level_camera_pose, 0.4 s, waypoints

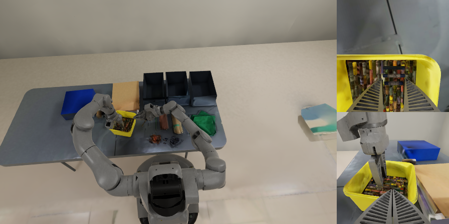R -271 1201 759, -89 45 2, 2 -1 100, 0. L -402 1264 722, 2 99 11, -98 0 19, 43. Camera 1325, -1 83 56, 100 1 0
R432800440411545502502499600000 L399816431502599511402500519043

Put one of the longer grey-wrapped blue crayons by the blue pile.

L399816431502599511402500519031
